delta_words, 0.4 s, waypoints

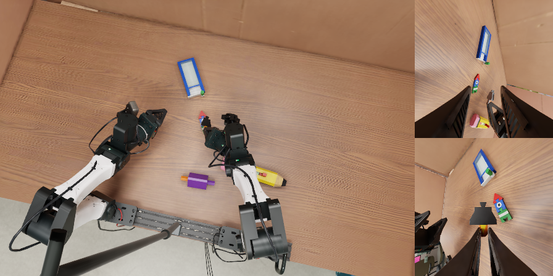R -5 1076 289, -54 60 59, 70 71 -8, 13. L -162 1037 329, 54 53 66, 43 -84 33, 47. Camera 1172, 0 97 24, 100 0 0

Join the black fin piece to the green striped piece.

R right 18 down 24 near 12 tipaway 9 ccw 16 tipright 37 close 6 L left 14 down 7 away 1 tipaway 2 tipleft 6 open 1
